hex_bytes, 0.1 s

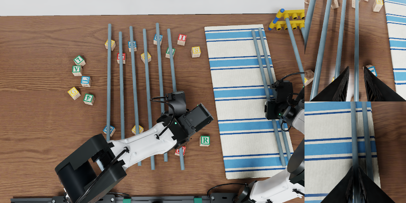R 431 900 331, -3 83 55, 100 1 4, 12. L 82 845 273, 5 81 58, 99 -12 7, 31. Camera 925, 0 94 35, 100 0 0

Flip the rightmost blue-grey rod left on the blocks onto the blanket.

800800800800800800C13800800800800800800AFE
